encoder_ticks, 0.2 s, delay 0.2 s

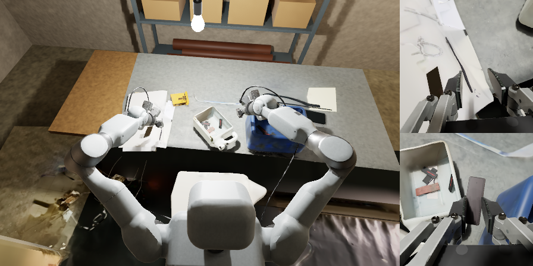R joints 57 54 -97 80 129 -42 13, 693 -152 218, 49 20 -85, 38 -92 0, 23. L joints -65 -51 125 -80 -122 31 7, 657 305 141, 44 -16 -89, -35 -94 -1, 35. Camera -115 38 1240, 55 2 -84, 3 -100 -1
2699,2664,940,2954,3514,1576,2201,23,1308,1469,3469,1134,659,2396,2125,35

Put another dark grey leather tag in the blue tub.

2768,2557,848,2883,3209,1606,1801,0,1361,1332,3416,1187,692,2422,2200,35
